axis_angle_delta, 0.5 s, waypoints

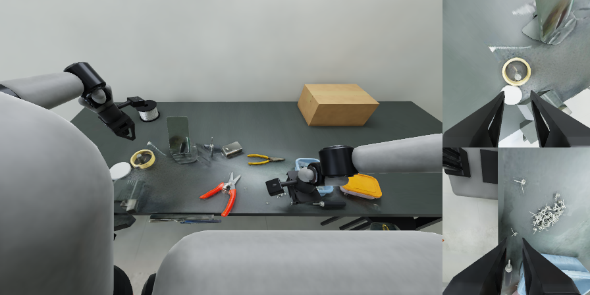R 328 -178 36, 0 0 -100, 100 9 0, 23. L 520 400 154, 14 -11 -98, -64 -77 0, 41. Base. Camera 65 59 561, 69 1 -72, 0 -100 -1

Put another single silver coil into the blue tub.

right position: -0.1 -0.3 -1.7; rotation: -0.65 -0.33 -0.69 0.4; gripper: 2.8
left position: 0.0 0.0 0.0; gripper: 4.3
base: 0.0 0.0 0.0
